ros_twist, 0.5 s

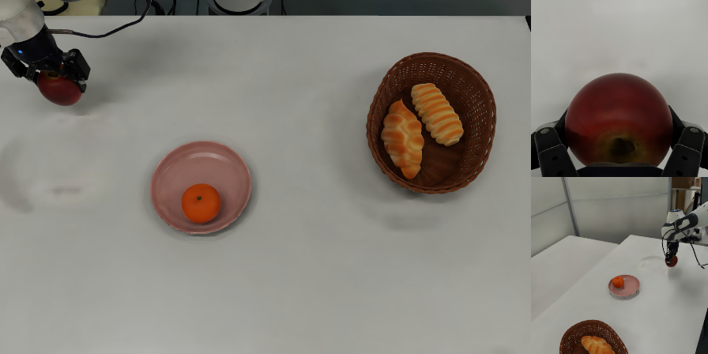R 512 -306 71, 1 1 -100, 1 -100 -1, 79. Camera 997 120 751, -42 0 -91, -6 100 3

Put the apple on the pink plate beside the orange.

twist: {linear: {x: 0.000, y: -0.001, z: -0.001}, angular: {x: 0.00, y: 0.00, z: 0.00}}
gripper: {position: 0.038}
